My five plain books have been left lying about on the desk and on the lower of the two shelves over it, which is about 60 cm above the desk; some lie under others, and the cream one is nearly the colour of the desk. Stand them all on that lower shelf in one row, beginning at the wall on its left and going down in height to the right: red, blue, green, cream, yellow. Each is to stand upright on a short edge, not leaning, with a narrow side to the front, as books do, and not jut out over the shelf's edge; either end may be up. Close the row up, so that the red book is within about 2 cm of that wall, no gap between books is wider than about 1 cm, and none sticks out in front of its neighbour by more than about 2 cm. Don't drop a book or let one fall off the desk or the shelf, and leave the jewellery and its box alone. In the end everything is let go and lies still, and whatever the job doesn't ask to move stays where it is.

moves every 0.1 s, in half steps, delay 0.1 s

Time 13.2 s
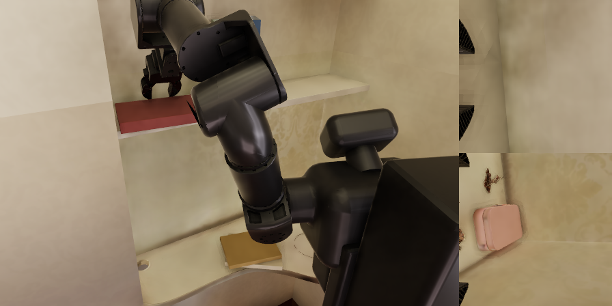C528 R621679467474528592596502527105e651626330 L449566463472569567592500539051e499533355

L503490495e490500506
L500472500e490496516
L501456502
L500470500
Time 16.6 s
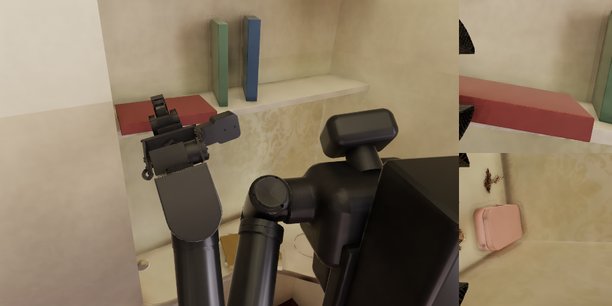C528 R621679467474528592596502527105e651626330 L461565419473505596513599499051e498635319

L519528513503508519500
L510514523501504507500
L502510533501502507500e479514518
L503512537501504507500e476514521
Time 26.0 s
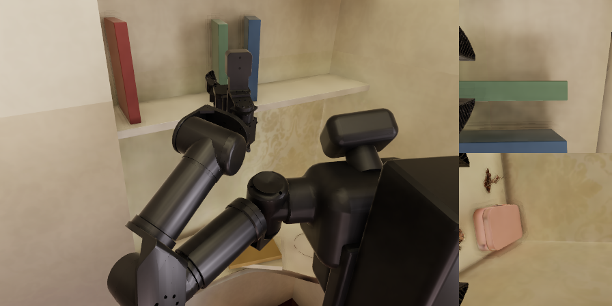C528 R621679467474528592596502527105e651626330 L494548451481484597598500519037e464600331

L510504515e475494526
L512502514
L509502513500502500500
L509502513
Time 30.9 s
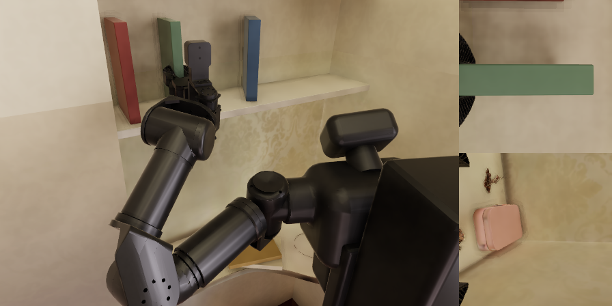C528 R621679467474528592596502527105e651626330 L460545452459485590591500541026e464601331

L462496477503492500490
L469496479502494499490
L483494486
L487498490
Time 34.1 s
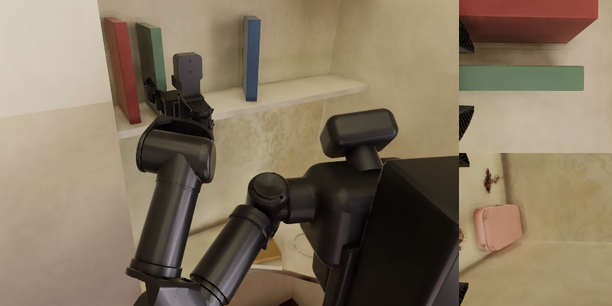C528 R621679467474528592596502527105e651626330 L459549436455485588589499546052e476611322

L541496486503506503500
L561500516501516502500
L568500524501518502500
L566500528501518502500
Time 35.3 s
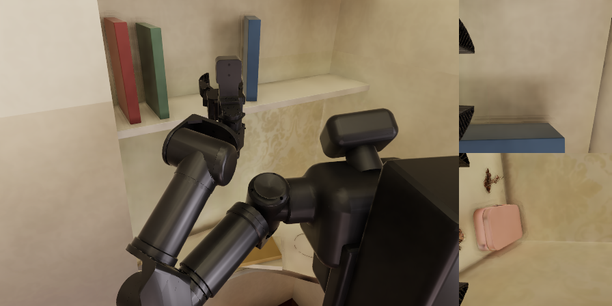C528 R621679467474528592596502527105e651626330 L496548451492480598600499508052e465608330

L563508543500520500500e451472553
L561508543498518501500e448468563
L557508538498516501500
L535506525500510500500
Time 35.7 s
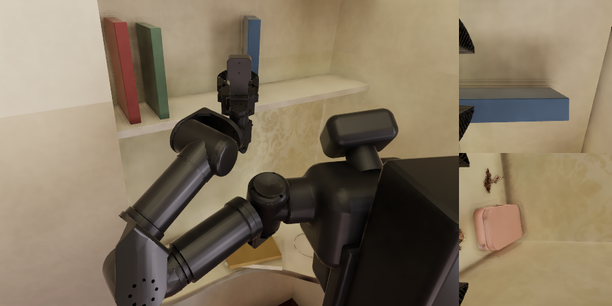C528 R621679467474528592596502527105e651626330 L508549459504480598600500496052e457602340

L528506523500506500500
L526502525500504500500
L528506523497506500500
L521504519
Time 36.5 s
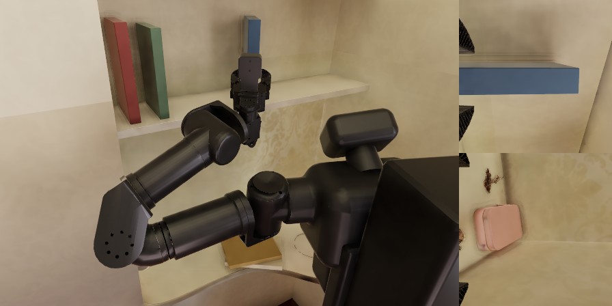C528 R621679467474528592596502527105e651626330 L515550466509480598600500490052e449596355

L512500511500502500500
L511500509
L504500505
hold
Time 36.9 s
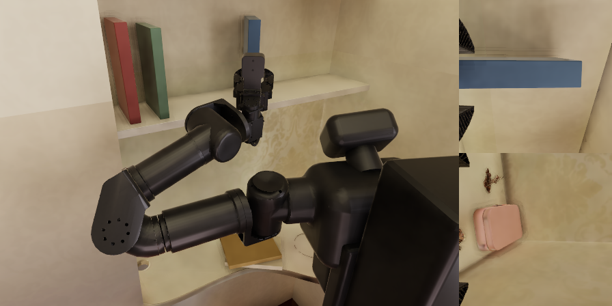C528 R621679467474528592596502527105e651626330 L517550468510480597599500489052e447595359

hold
hold
L498498523500502500513
L497498545500504500513
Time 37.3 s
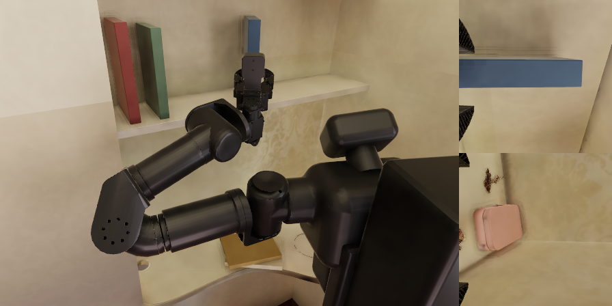C528 R621679467474528592596502527105e651626330 L517549469511479597599501489055e447595361

L497506534499504498509
L499506530
L499502533
L500504534
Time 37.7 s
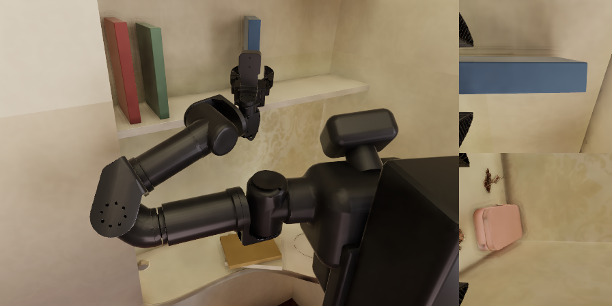C528 R621679467474528592596502527105e651626330 L517549476512479597599500488064e445594367

L500506521
L502504517
L502502517
L500504518
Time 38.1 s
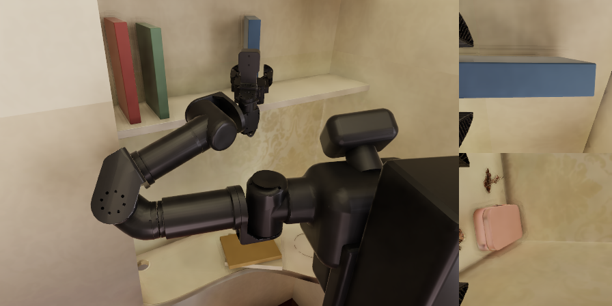C528 R621679467474528592596502527105e651626330 L517549480512479597599500488064e444594373

L500504516
L500504516
L500502516
L500502516
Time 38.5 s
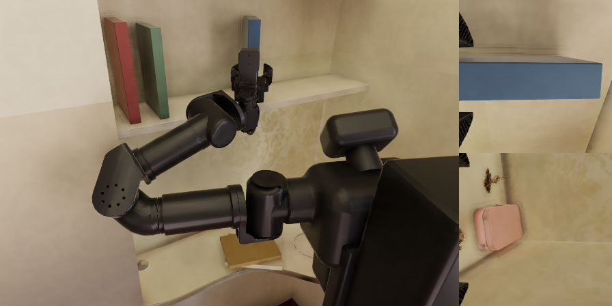C528 R621679467474528592596502527105e651626330 L517549483512479597599500488064e444594377

L501502510
L500504503
hold
hold
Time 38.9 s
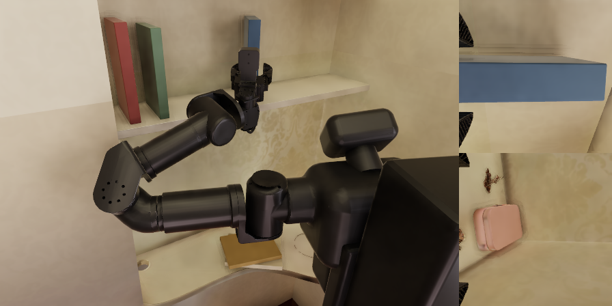C528 R621679467474528592596502527105e651626330 L517549484512479597599500488064e444594378

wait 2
L501500502500500500460
L501500502500500500460
L500500500500500500460
L502500499500502500464
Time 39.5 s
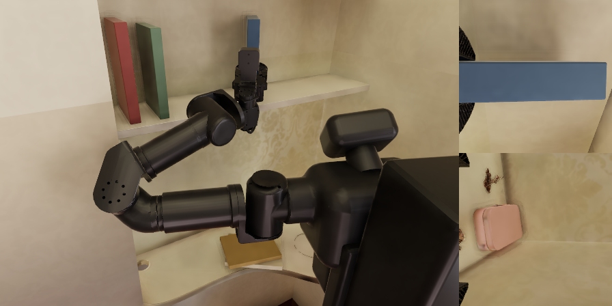C528 R621679467474528592596502527105e651626330 L517549485512479597599500488034e444594378

L500500500500500500467
L500500500500500500467
L500500500500500500467
L500484494
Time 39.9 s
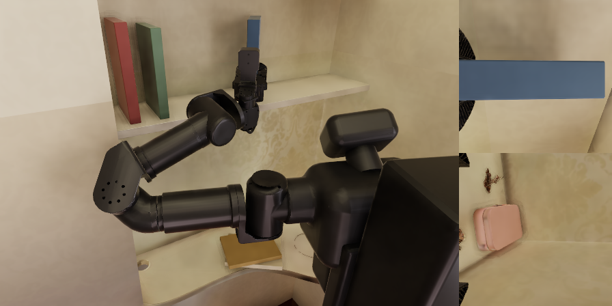C528 R621679467474528592596502527105e651626330 L517549484512480597599500488034e444594378

L500470487
L494462463
L484458445
L475462431
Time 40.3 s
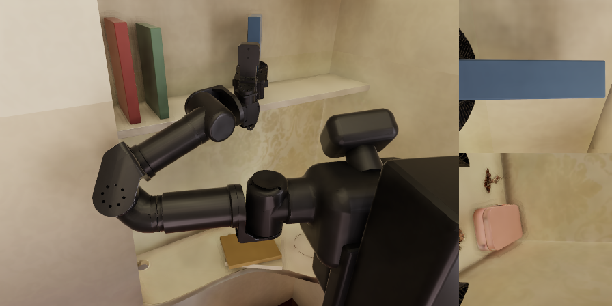C528 R621679467474528592596502527105e651626330 L516546479513482597599499487034e445594373

L476472429
L476476439
L475478440
L470480434503496500490
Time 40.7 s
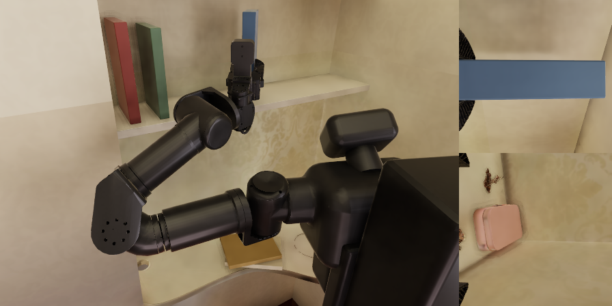C528 R621679467474528592596502527105e651626330 L512544467514482597599500486034e449597357

L463478429504494499490e528540434
L461476430506494500490e528544444
L461476430506494500490
L460476432507492499490
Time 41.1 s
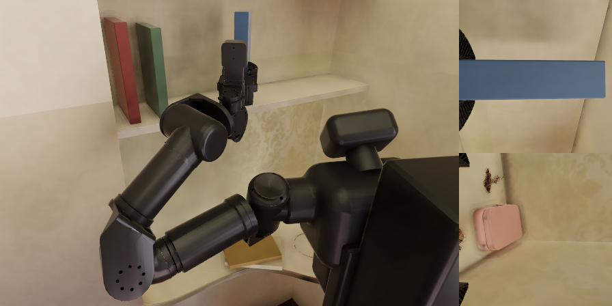C528 R621679467474528592596502527105e651626330 L506543453511483598599500489034e454604344

L474480454507494499490
L474484454504496499490
L470488441503496500490
L460480429504490499490
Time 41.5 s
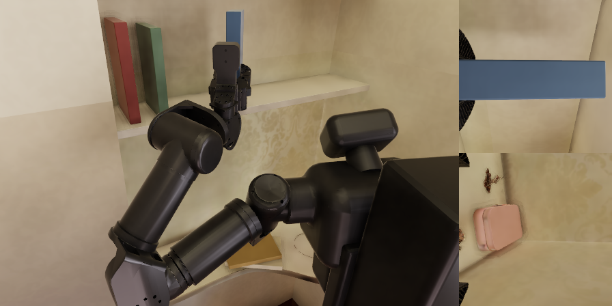C528 R621679467474528592596502527105e651626330 L500542443508482598600500492034e459610337

L475482453504494499490
L475484453506494500490
L472490440504492499490
L466484426506490498490
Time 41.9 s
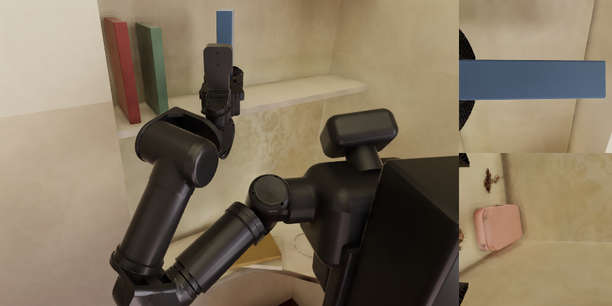C528 R621679467474528592596502527105e651626330 L495541433503482598600500497034e464615332

L477486451506494500490
L475488453506492500490e535514473
L466492442503488500490e547516462
L456488430504484499490
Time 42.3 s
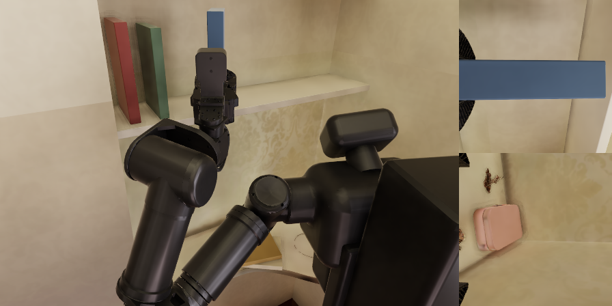C528 R621679467474528592596502527105e651626330 L488541421496481598600500504034e471619327

L475490456504490499490
L469490461503484500490
L454494452502476499490e549502466
L453490451504476499490e555504466
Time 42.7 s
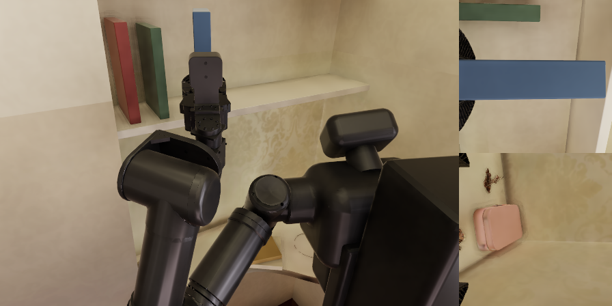C528 R621679467474528592596502527105e651626330 L482540413486480597599500515034e478620323

L453494461503474500490
L454494468500472500490
L457494471500474500490
L479494484501488502490
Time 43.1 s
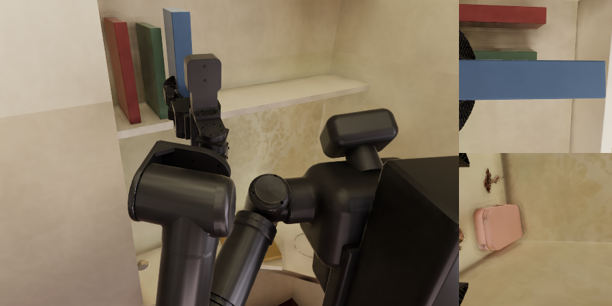C528 R621679467474528592596502527105e651626330 L473540407468481593595500532034e486621318

L481494490503490500490
L477494488503488500490e525500489
L475494487503488500490e528500487
L481494490503490500490
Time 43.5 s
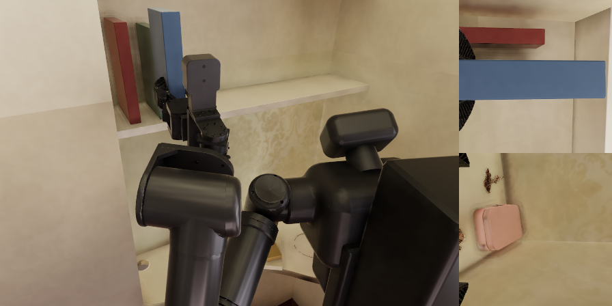C528 R621679467474528592596502527105e651626330 L469540405461480590592500539034e489620316

L486494493501492502490
L485494492500492500490
L485494492503492500490
L484494490503490500490
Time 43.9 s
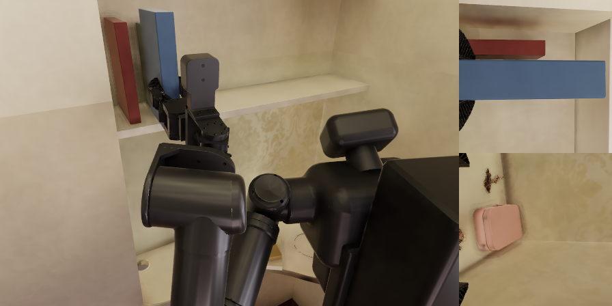C528 R621679467474528592596502527105e651626330 L466540405457481588590500544034e491620315

L489494493503494500490
L495494494
L499494496
L499494496
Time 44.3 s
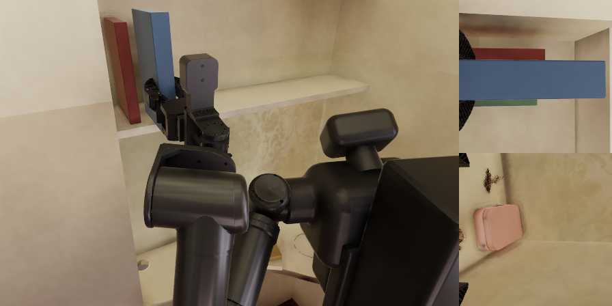C528 R621679467474528592596502527105e651626330 L464540404454480587589500546034e491620315

L499494496
L499494496
L500494497
L500496497
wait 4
L487508525
L475516551
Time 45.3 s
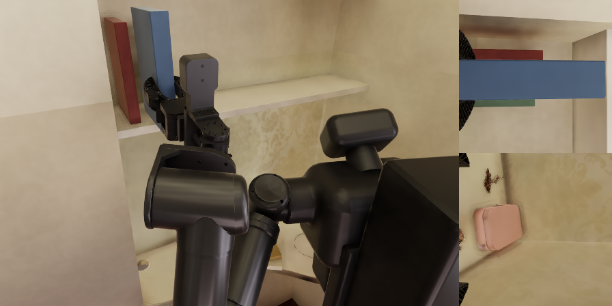C528 R621679467474528592596502527105e651626330 L463539404454478586588500547034e489621316

L472524566
L471522567
L479516547
L481516548e485496507
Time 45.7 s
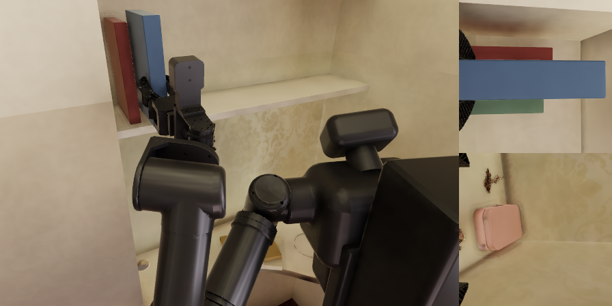C528 R621679467474528592596502527105e651626330 L458543417454479587589500547034e483621319

L473514552e481494508
L477520554
L484518546
L486514536
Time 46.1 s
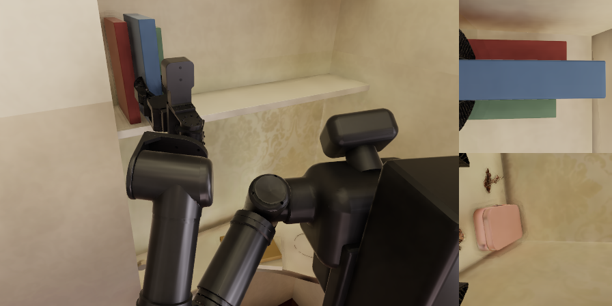C528 R621679467474528592596502527105e651626330 L452545426454479586588500547034e479621322

L489514530
L490512525
L493510519
L496508514
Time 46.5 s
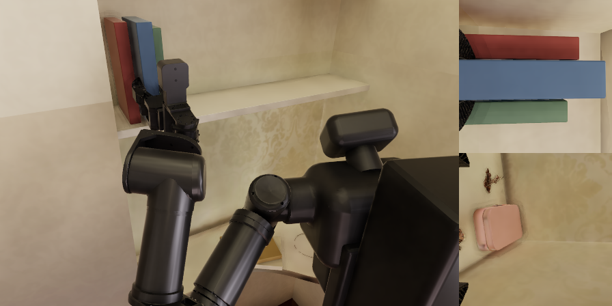C528 R621679467474528592596502527105e651626330 L450547430454479587588500547034e476621324

L498510510
L500514506
L500516506
L498516504
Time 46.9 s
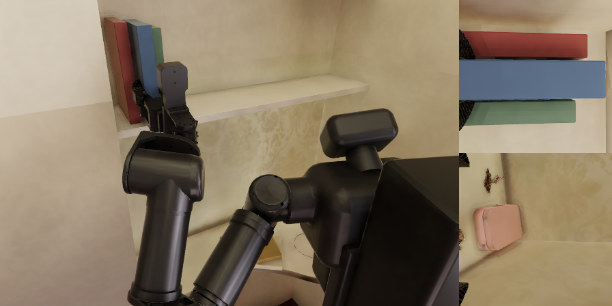C528 R621679467474528592596502527105e651626330 L449549432454479587588500547034e476622324

L500510503
L501506502
L501506502
L501506502
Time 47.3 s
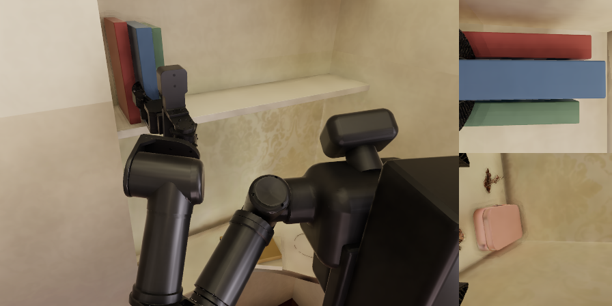C528 R621679467474528592596502527105e651626330 L449549432454478586588500547034e476624325

L501506502
L501506502
L501506502
L500504503
L500504503
L501504502497500500514
L501504502497500500511
L500502503500500500509
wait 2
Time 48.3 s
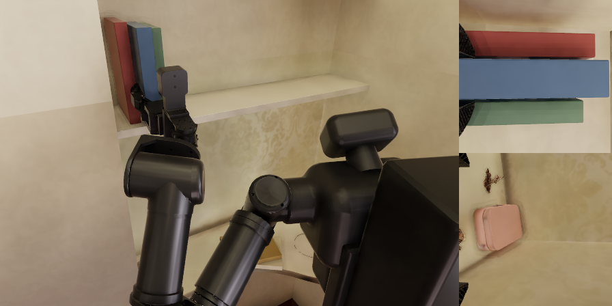C528 R621679467474528592596502527105e651626330 L449550432454479587589500547043e477624324

hold
hold
L513496475
L526496451
L533494437
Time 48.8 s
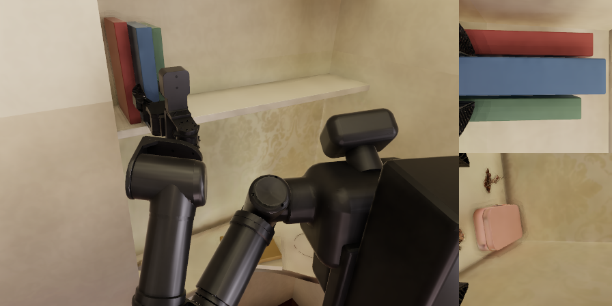C528 R621679467474528592596502527105e651626330 L452550428455480587589500546043e480625323

L538494436
L521496461
L520496499
L533500527
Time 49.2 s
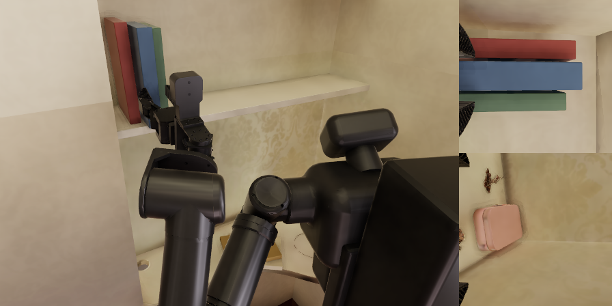C528 R621679467474528592596502527105e651626330 L458549420454479586588499547043e485626320

L517502538
L490502540
L480504541
L483506538
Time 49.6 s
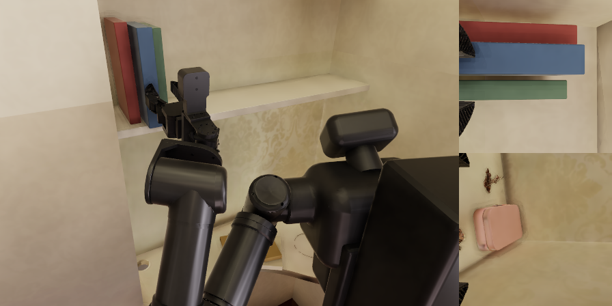C528 R621679467474528592596502527105e651626330 L458549428454478586588500547043e482623321

L491506526
L491506521
L490504519
L493504519
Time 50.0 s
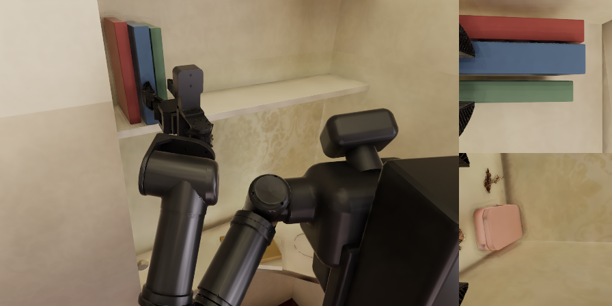C528 R621679467474528592596502527105e651626330 L456549432454478586588500547043e479622322

L494504518
L493504516
L493504516
L495504515
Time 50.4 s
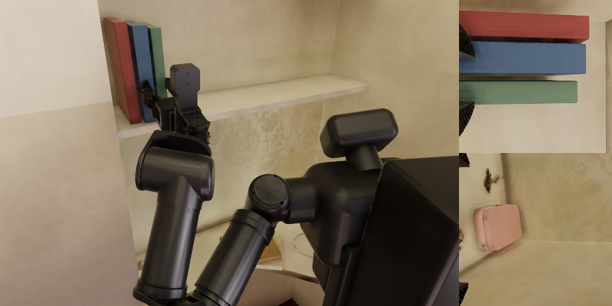C528 R621679467474528592596502527105e651626330 L454549435454478586588500547043e477620323

L495504512
L498504507
L501502504
L500502503
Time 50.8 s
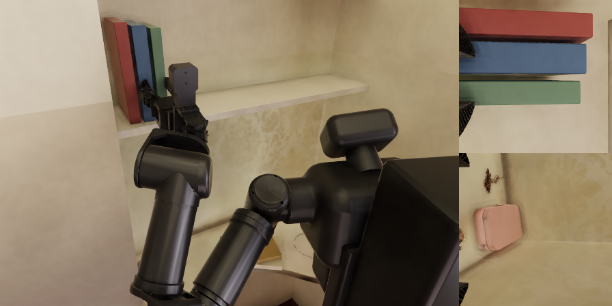C528 R621679467474528592596502527105e651626330 L454549436454479586588500547043e476620323

hold
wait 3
L515506477
L529510451497502500500
L528528452496504495500
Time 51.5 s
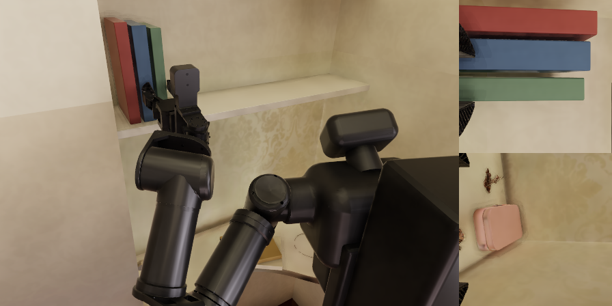C528 R621679467474528592596502527105e651626330 L457551433456481588589500545043e479622322

L524548469493508492500
L518546482493506492500
L518550487493506492500
L521562490491510492500
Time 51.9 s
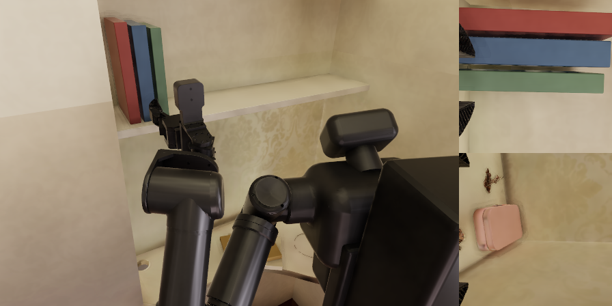C528 R621679467474528592596502527105e651626330 L462562428460488591592497540043e487629321

L516558491491510492500
L516558497489510491500
L518564500489510491500
L516564500489510491500
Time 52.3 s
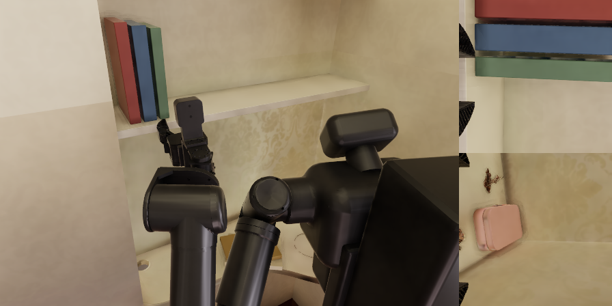C528 R621679467474528592596502527105e651626330 L466575428467499594594495533043e492636322

L514564507489512491500
L512566514489512491500
L513566515489512491500
L511566519488512489500
